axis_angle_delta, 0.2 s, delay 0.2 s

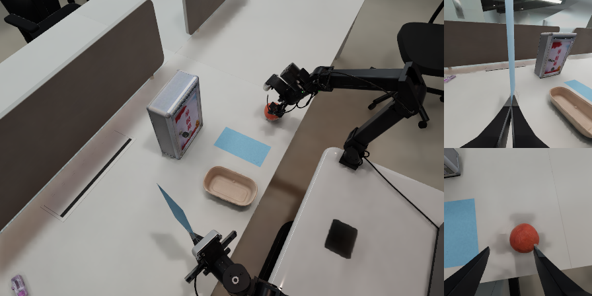R 335 -300 104, 49 -2 -87, -5 -100 0, 73. L 286 287 174, 97 -22 -11, -22 -98 0, 2. Camera 104 419 956, 30 -44 -85, -83 -56 0

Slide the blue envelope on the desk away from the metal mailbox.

right position: 5.3 10.7 -0.1; rotation: 0.03 -0.48 0.87 10.7; gripper: 2.4
left position: -0.1 -0.8 0.7; rotation: -0.16 -0.48 -0.86 3.5; gripper: 0.0
